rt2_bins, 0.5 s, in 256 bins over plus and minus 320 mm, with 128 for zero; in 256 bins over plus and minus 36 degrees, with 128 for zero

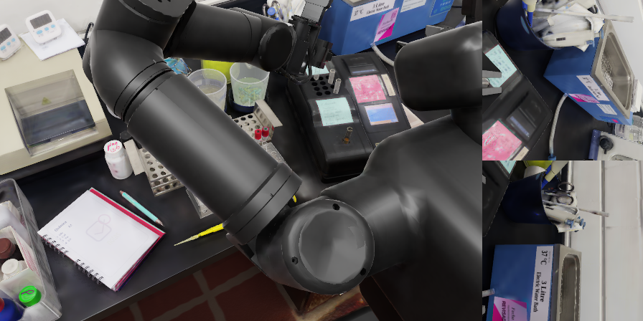R 461 -332 174, 93 24 -27, 25 -97 -1, 107. L 473 -97 187, 48 -67 -57, -81 -58 0, 10. Camera -143 362 714, 58 -25 -77, -39 -92 0

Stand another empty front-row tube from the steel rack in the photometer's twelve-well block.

0 128 128 128 128 128 128 0 127 129 119 128 128 128 255
